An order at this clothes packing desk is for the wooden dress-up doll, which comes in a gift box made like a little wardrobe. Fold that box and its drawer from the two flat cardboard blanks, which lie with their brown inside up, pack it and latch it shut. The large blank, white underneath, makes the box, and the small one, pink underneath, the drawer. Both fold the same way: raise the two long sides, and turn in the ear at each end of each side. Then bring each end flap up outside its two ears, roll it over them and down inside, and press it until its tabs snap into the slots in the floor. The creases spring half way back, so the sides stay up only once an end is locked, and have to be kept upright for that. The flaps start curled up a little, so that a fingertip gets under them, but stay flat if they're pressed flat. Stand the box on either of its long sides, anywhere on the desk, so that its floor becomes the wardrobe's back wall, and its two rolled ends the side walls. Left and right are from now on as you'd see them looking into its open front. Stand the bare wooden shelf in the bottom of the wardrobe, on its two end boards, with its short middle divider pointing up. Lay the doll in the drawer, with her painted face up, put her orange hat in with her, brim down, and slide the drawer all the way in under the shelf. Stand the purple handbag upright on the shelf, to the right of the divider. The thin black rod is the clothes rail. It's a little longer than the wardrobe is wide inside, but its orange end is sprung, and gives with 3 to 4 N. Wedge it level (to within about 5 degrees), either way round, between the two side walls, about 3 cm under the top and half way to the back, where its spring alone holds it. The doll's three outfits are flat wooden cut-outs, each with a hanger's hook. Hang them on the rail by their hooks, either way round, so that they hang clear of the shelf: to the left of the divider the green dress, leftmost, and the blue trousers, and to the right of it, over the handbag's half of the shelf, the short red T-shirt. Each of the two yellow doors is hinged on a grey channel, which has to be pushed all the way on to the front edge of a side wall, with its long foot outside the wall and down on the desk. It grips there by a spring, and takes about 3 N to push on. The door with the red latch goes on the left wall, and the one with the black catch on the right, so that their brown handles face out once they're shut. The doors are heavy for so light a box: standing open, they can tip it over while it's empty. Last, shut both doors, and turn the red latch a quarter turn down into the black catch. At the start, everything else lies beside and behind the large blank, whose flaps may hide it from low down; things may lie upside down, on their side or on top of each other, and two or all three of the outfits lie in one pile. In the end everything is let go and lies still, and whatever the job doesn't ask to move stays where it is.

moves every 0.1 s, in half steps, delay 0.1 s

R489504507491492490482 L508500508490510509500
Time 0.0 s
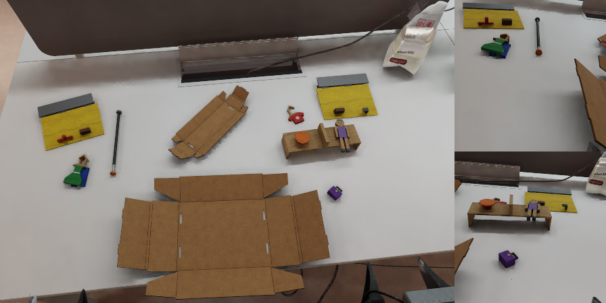C561 R573651278493512599599494508087 L421660268488526596598490515088

R481506513483484480482 L515500517482518517500
R471500515480476476489 L520486524483526521500
R467496516482472476500 L521474528487528524500
R467500516482470476500 L523478527485528522500
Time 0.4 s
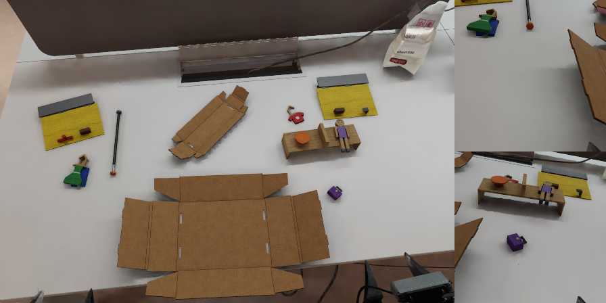C561 R571653280486526595597485519069 L424664270495540592600500505088

R469502516481470474500 L523480525485530522500
R478502510487478483481 L523484525484532520500
R484500504494486491481 L524490523482534519500
R481504507489482490489 L525490525484534518500
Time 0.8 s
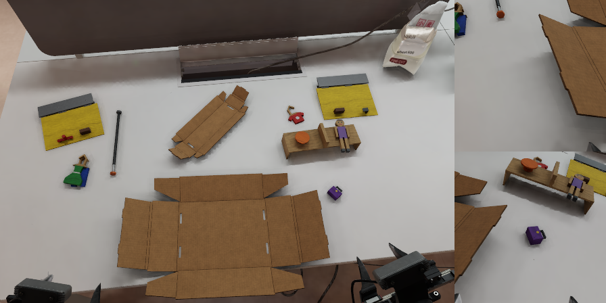C561 R567653282477538590591476534061 L427663274505550587599510489088

R474504513482474484500 L525490525483536516500
R468504514479468483500 L525490525485536514500
R466506513481466482500 L526490522484538512500
R475506506487476489481 L526492522486538512500
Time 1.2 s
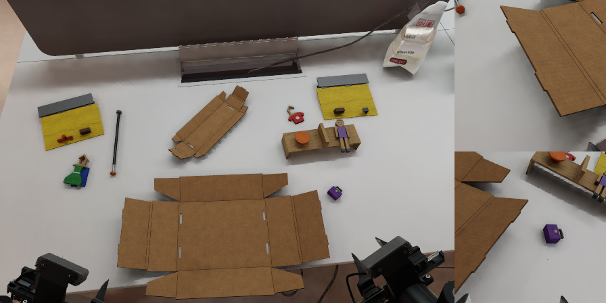C561 R563654285470549582584473547050 L432663278517562577593517466088

R484504500492484494481 L528492522486540510500
R479504505488478495489 L528492522487542507500
R468504512484468492500 L530490521489542505500
R467506510484466492492 L530492521490542502500
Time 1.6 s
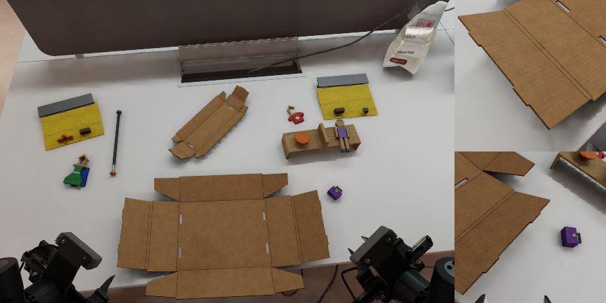C561 R559655287463560571573472562031 L436664283531572562579516441088

R472506505486470493492 L532492523490544500500
R476506502487474497484 L532490523491544496500
R476504504489478499488 L534490520492544494500
R470504505485470499493 L534490520494544491500
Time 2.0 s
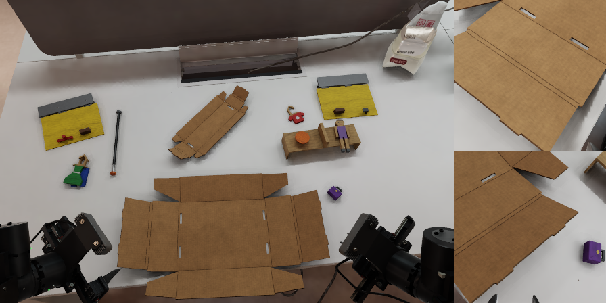C561 R556656289456567560562475574018 L441664287543576548564512424088

R463504509484462500500 L536490520495544489500
R467504506484466502488 L536488520496544484500
R473504500488474503488 L536486520496542483500
R469504501487472507500 L527488510497528488500
